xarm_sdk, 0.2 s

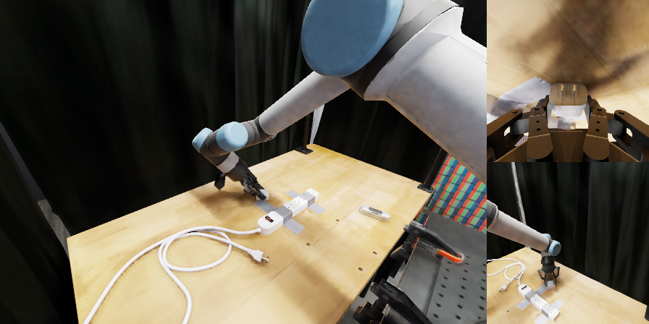R 646 7 26, -43 -55 -72, 79 -62 0, 40. Camera 214 467 465, 68 -58 -45, -64 -77 3
arm.set_servo_cartesian([645.7, 6.6, 25.8, -179.9, 44.3, 52.1])
arm.set_gripper_position(395)

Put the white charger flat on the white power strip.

arm.set_servo_cartesian([646.0, 5.4, 51.5, -180.0, 44.2, 52.0])
arm.set_gripper_position(3)
